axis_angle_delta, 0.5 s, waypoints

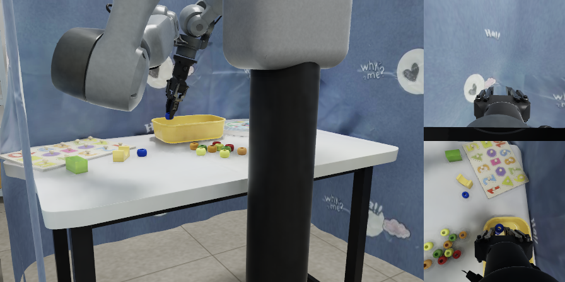R 536 8 91, 11 25 -96, 99 -1 11, 27. L 476 315 303, 81 57 -8, 58 -82 0, 39. Camera -556 464 268, 85 -48 -22, -49 -87 0

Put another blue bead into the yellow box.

right position: 4.6 -2.0 -3.8; rotation: -0.86 -0.50 -0.14 2.4; gripper: 0.8
left position: 0.0 0.0 0.0; rotation: 0.22 0.96 -0.19 0.1; gripper: 4.0
